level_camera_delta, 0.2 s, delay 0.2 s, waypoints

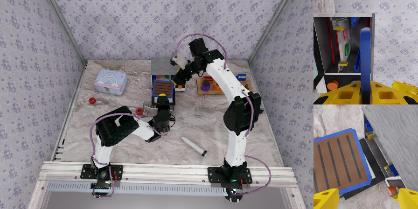R 86 686 596, -57 77 28, 46 1 89, 60. L 10 756 519, -2 0 100, -1 -100 0, 7. Camera 906, -2 85 53, 100 2 0

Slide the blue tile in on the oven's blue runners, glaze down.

R499500500501500500499 L504508510501487499493
